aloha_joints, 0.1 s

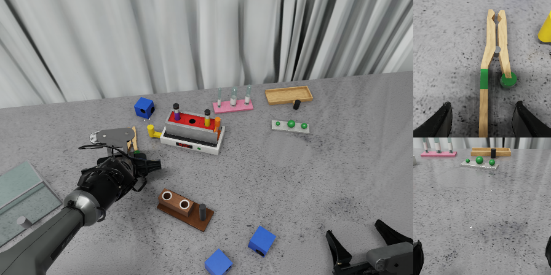R joints 2 -1 3 0 18 -3, 179 -283 55, 97 6 -25, 7 -100 3, 100. L joints -25 98 -63 42 29 -60, 426 195 36, 70 9 -71, 7 -100 -6, 51. Camera 8 50 657, 60 -8 -80, -14 -99 0
[-0.428, 1.706, -1.093, 0.729, 0.504, -1.041, 0.52, 0.036, -0.018, 0.049, -0.004, 0.318, -0.045, 1.00]

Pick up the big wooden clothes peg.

[-0.432, 1.680, -1.104, 0.708, 0.449, -1.039, 0.52, 0.036, -0.018, 0.049, -0.004, 0.318, -0.045, 1.00]
